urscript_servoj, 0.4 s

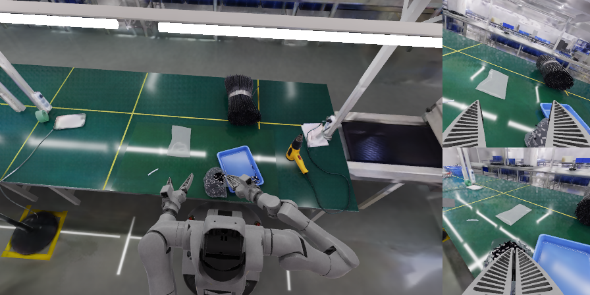R joints -93 -62 -4 -156 63 -41 -17, 392 -4 204, 61 62 -49, 70 -71 -2, 2. L joints 141 -17 -8 -168 -17 31 -11, 359 253 230, 93 -1 -36, 11 -94 33, 119. Camera -175 7 1374, 55 3 -84, 8 -100 1
servoj([-1.6212, -1.0856, -0.0672, -2.7300, 1.1003, -0.7093, -0.2944]) # right
rq_move(250) # right
servoj([2.4570, -0.3008, -0.1477, -2.9270, -0.3019, 0.5461, -0.1851]) # left
rq_move(2) # left

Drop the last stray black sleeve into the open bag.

servoj([-1.4369, -0.9357, -0.3050, -2.7542, 1.0691, -0.8316, -0.4864]) # right
rq_move(255) # right
